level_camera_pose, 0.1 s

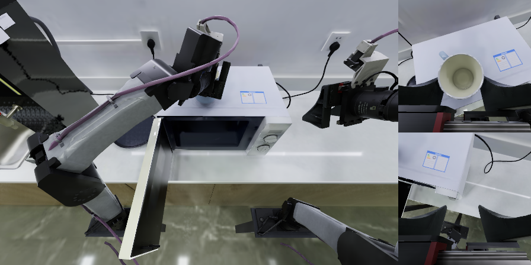R 340 326 285, -21 63 75, 97 2 25, 86. L 24 329 415, 28 44 85, 94 4 -33, 79. Camera 668, 0 83 56, 100 0 0
R585582321479563575597502525086 L506582354528544585594504467079

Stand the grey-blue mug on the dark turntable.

R585582321479563575597502525087 L496576352529540587595502468038
